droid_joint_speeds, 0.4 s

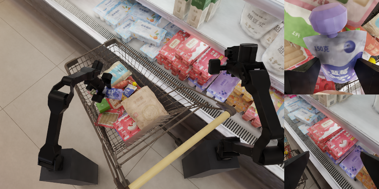R joints 1 71 74 -44 -1 0, 355 -393 457, 75 3 -66, 3 -100 0, 86. L joints -21 144 98 -39 21 -88, 415 174 89, -5 -37 -93, 92 -38 10, 47. Camera -151 3 1206, 44 -3 -90, -6 -100 0

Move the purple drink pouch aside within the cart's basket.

[0.00, 0.00, 0.00, 0.00, 0.00, 0.00, 0.00, -0.01, 0.04, 0.00, 0.04, 0.00, -0.01, 0.51]
